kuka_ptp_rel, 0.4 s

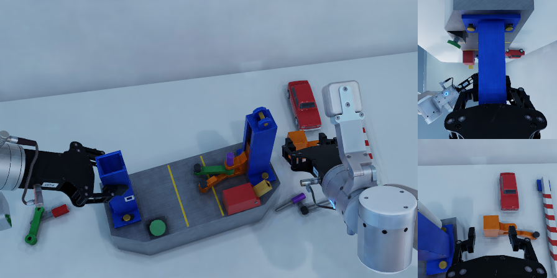R joints 48 38 -65 -102 86 22 -60, 567 -124 105, 83 4 -56, 5 -100 1, 50. L joints -101 48 120 -70 109 1 58, 517 183 157, 15 -76 -63, 98 20 0, 34. Camera 193 86 731, 54 -7 -84, -13 -99 0

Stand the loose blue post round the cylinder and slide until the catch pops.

R: GRIP(49.4)
L: PTP_REL {A1 -0.33, A2 -0.36, A3 -0.01, A4 -0.55, A5 0.18, A6 -0.86, A7 -0.67}
L: GRIP(0.0)
